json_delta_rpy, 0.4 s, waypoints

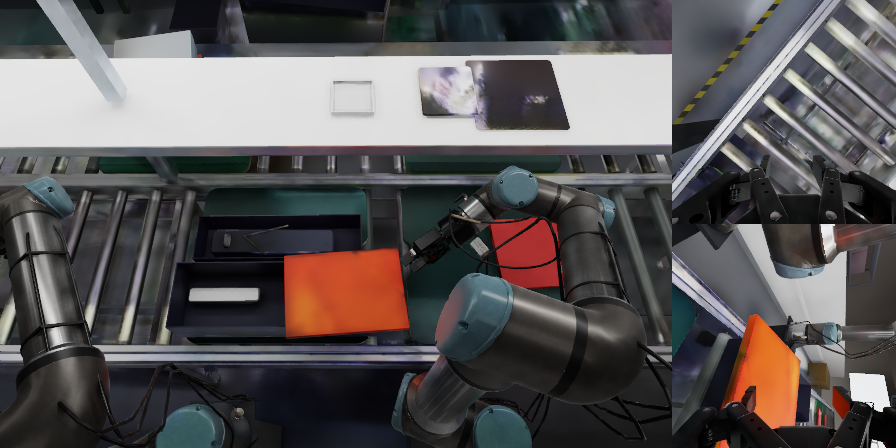R 355 -144 213, -49 77 -40, -17 36 92, 88. L 350 680 266, 0 0 -100, 77 64 0, 54. Camera -6 0 1153, 45 2 -89, 1 -100 -2

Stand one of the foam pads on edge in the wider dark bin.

{"right": {"position": {"x": 85.0, "y": -15.6, "z": -65.8}, "rotation": {"roll": 8.8, "pitch": 2.3, "yaw": -9.0}}}
